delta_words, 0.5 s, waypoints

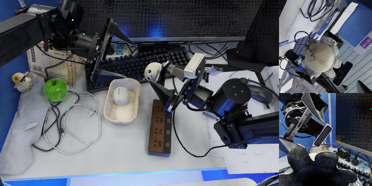R 57 393 359, -84 -14 53, 52 6 85, 75. L -33 365 385, 93 36 -10, 36 -77 53, 87. Camera 602, 0 80 60, 100 0 0

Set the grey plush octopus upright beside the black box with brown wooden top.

R up 4 tipaway 1 close 40 L right 66 down 22 near 14 tipnear 1 cw 1 tipright 1
